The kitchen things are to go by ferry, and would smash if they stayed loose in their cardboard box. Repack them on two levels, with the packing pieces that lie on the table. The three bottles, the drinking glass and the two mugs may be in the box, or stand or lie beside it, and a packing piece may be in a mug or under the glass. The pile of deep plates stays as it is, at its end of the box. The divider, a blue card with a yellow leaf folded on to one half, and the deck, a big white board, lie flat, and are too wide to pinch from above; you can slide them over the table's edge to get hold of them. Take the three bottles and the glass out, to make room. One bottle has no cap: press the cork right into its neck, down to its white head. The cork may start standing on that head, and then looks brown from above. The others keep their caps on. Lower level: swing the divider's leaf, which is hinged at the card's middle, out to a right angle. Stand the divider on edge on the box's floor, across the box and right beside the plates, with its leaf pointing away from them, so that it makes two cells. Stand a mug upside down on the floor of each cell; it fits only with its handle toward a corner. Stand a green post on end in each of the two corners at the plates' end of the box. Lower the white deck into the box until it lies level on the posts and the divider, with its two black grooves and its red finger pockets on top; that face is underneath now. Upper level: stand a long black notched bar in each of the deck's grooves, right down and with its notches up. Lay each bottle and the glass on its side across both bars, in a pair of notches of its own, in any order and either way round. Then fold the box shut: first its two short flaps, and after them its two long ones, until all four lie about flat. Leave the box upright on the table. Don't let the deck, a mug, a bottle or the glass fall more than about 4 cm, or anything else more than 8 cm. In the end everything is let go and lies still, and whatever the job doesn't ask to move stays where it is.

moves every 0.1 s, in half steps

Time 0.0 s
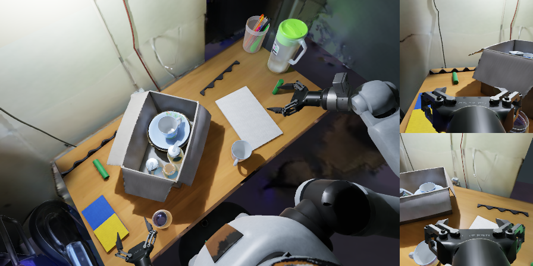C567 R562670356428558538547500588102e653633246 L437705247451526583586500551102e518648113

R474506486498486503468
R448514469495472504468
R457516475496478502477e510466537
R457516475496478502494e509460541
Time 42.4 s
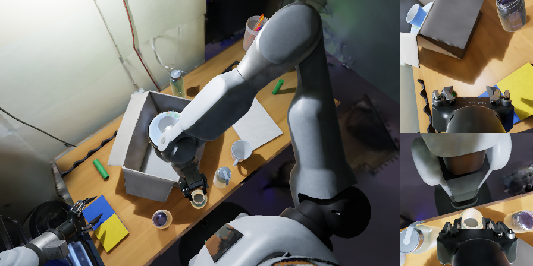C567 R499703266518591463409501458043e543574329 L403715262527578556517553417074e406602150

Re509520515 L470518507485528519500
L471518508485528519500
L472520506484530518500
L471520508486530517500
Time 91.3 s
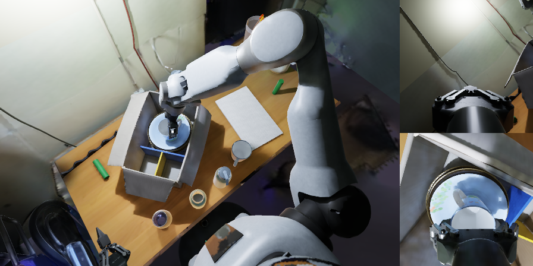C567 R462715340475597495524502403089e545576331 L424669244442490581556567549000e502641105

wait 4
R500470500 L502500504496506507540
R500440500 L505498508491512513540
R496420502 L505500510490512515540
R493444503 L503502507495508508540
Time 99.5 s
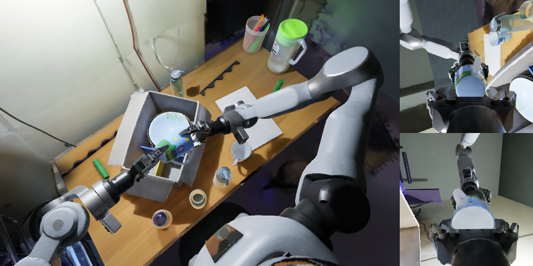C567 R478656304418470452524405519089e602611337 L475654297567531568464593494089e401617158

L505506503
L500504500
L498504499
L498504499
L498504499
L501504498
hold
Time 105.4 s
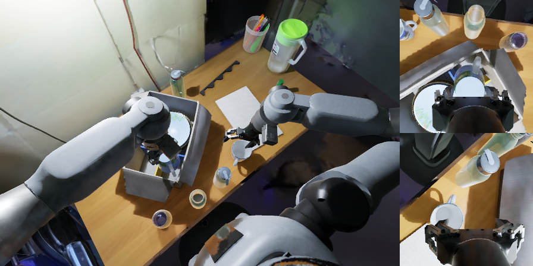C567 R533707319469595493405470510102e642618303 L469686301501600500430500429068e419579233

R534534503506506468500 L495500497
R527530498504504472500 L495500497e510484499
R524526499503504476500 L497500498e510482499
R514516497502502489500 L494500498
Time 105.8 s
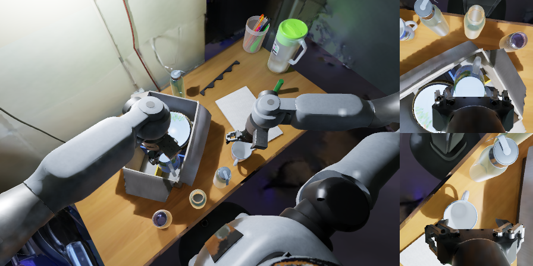C567 R539712320486599498402487513102e636618312 L469686301501600500430500429068e420577233

R511512498501500491500 L494502498
R516514501500502488500 L494502498
R513514501500502488500 L496500500
R513514501502502489500 L496500500
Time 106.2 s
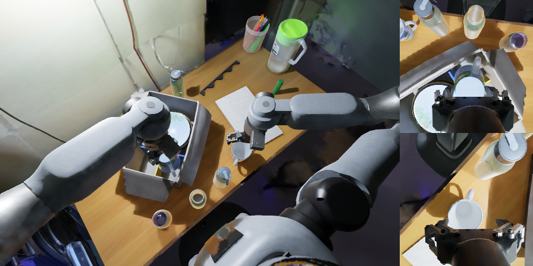C567 R541714321493600499401493514102e634618315 L469686301501600500430500429068e420577233

R510512499503500492500 L494500498
R511510498500500493500 L494500498
R511510498500502493500 L494500498
R510510499501502491500 L494500498e507488500
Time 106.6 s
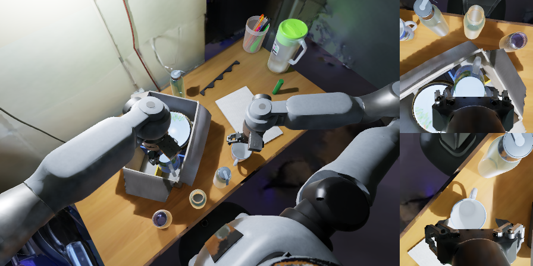C567 R543716321498600500401498515102e632618317 L468686301501600500430500429068e420577233

R508508498500502493500e486490515 L496500500e507488500
R503504499
R500500504
hold
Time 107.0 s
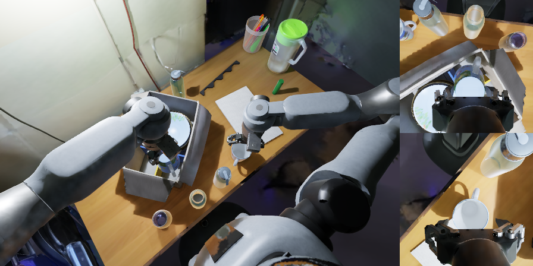C567 R544717321500600500401500515102e630617319 L468686301500600500430500429068e421576233

hold
hold
L499512494503500502490
L502524489506500502490
L504542486
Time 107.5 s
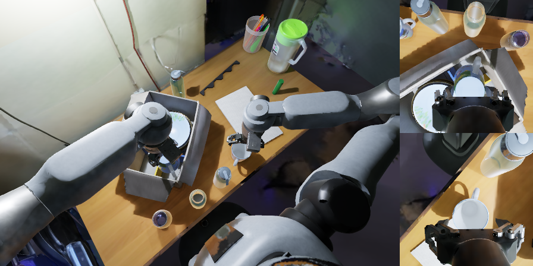C567 R544717321500600500401501515102e630617319 L468689300499600503430501429068e420577233

L503554492
L502560494e485550516
L502558497e481556514
L505556496
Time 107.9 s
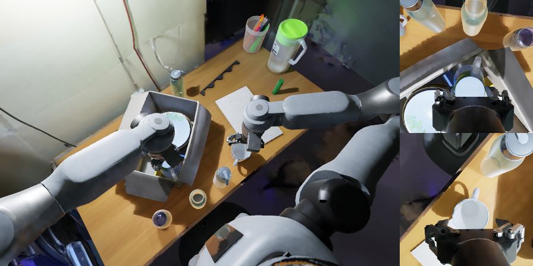C567 R544717321500600500401501515102e630617319 L468701300499600502430501429068e418585236

L503554499
L500556500
L499558497e486554510
L501552498e484558506
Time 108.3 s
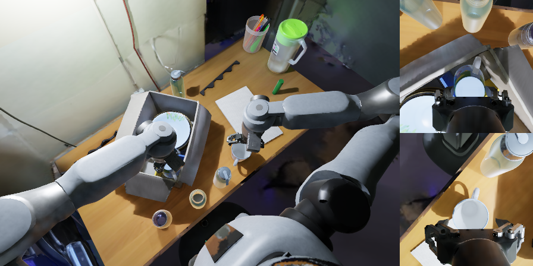C567 R544717321500600500401501515102e630617319 L468712300499600502429501429068e417593239

L504544498
L502532501
L500520500
L500518500e492528497
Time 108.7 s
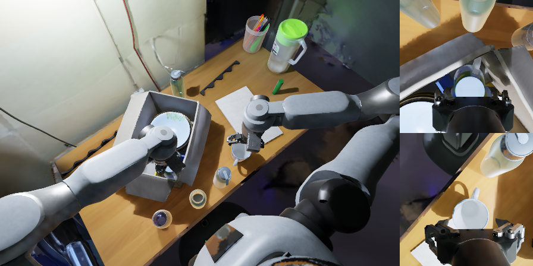C567 R544717321500600500401501515102e630617319 L469718300499600502430501429068e416599240

L500518500e490532496
L502518497
L500514500
L501514503
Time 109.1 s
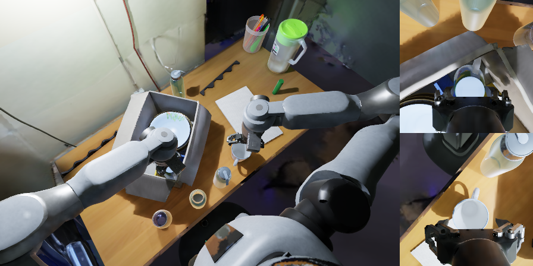C567 R544717321500600500401501515102e630617319 L468721300499600502430501429068e415603240

L500516500
L501516498e493528496
L500510500e492526495
L503504499
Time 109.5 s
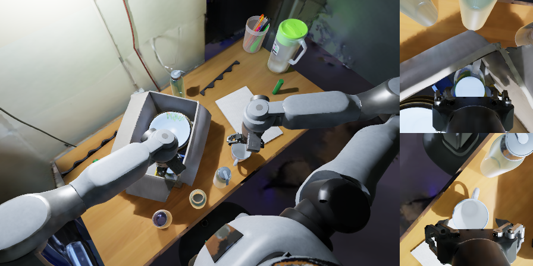C567 R544717321500600500401501515102e630617319 L469724299499600502430501429068e415607240

hold
hold
hold
L500500500500500500514
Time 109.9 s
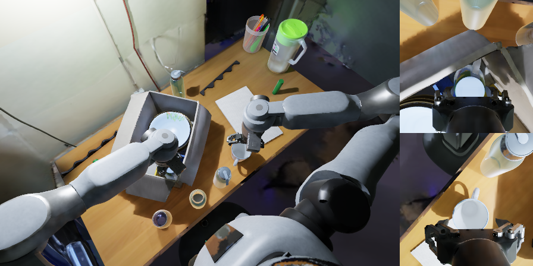C567 R544717321500600500401501515102e630617319 L469724300499600502430501429068e415607240

L500500500500500500509
L500500500500500500507
hold
hold
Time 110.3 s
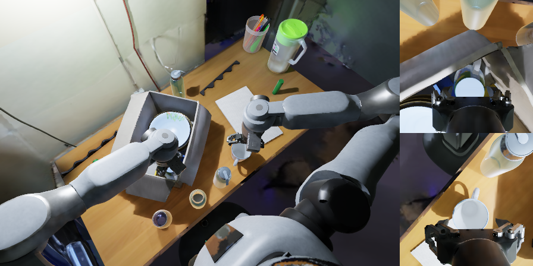C567 R544717321500600500401501515102e630617319 L469723300499600502430501429076e415606240

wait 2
L498462499
L498424499
L500402507
L502406504
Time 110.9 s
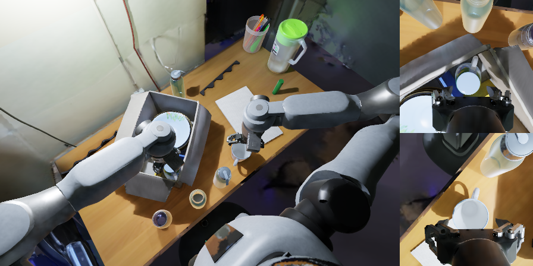C567 R544717321500600500401501515102e630617319 L468709300499600502430501428076e414599237

L501406506
L501406506
L498406506
L500406504
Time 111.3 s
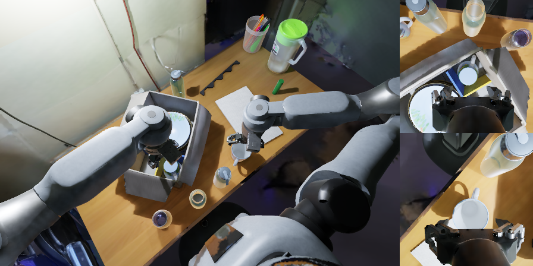C567 R544717321500600500401501515102e630617319 L468690300499600502430501429076e414590233

L500444504
L500482504e508476495
Le506484499
hold
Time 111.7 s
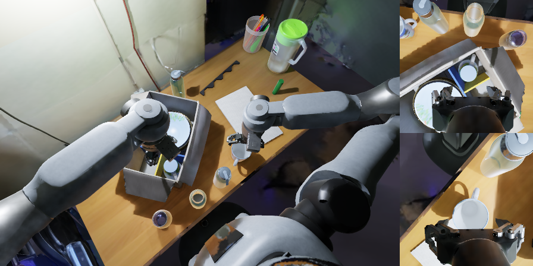C567 R544717321500600500401501515102e630617319 L467685301499600502430501429076e415586232

hold
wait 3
R501514498502502501500
R502530497502506501500
R505524492
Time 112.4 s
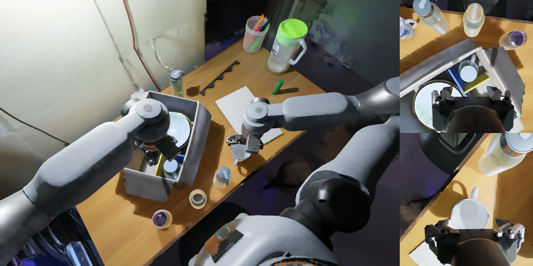C567 R544720321500600501402499518102e630617319 L468685301499600502430501429076e415586232

R504520493
R501522498
R505524496
R505520496
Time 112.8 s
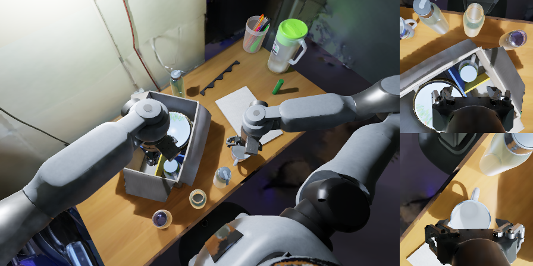C567 R544724321500600501402499518102e628617320 L468685301499600502430501429076e415586232

R504518498
R504514498
R504512498
R502512497e489492510
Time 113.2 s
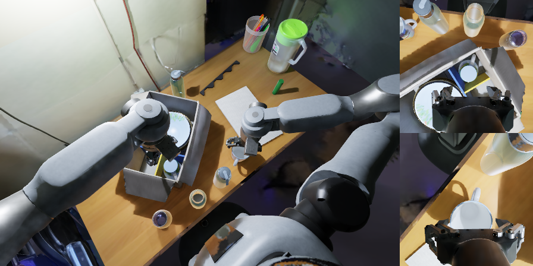C567 R544726320500600501402500518102e628617321 L468685301499600502430501429076e415586232

R502514497e489490510
R502508501
R502504501
hold
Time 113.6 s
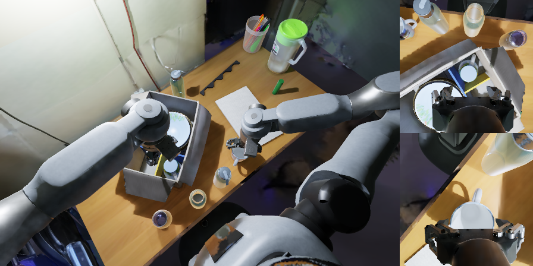C567 R544728320500600500402500518102e626616322 L468685301499600502430501429076e415586232

hold
hold
R500500500500500500460
R500500500500500500460
R500500500500500500460
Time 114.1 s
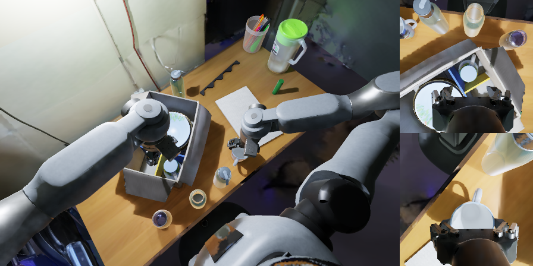C567 R544728320500600501402500518089e626616322 L468685301499600502430501429076e415586232

R500500500500500500460
R500500500500500500460
R500500500500500500460
hold
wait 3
